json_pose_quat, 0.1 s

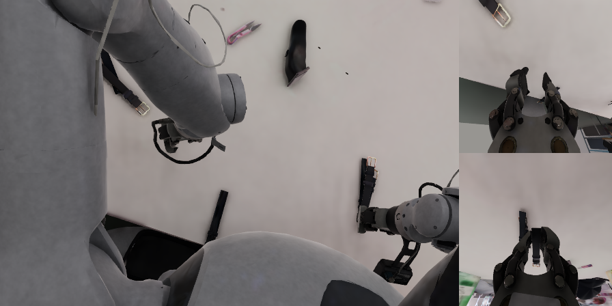R 266 -290 77, 0 0 -100, -15 99 0, 17. L 296 157 72, 0 0 -100, 50 -87 0, 26. Camera 78 225 885, 26 -20 -94, 30 -91 28
{"right": {"position": [0.266, -0.290, 0.077], "rotation": [0.000, -0.076, 0.997, 0.000], "gripper": 0.017}, "left": {"position": [0.296, 0.157, 0.072], "rotation": [0.001, -0.966, -0.259, 0.002], "gripper": 0.026}}

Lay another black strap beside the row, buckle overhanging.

{"right": {"position": [0.262, -0.267, 0.076], "rotation": [0.000, -0.007, 1.000, 0.000], "gripper": 0.000}, "left": {"position": [0.310, 0.188, 0.072], "rotation": [0.000, -0.949, -0.315, 0.002]}}
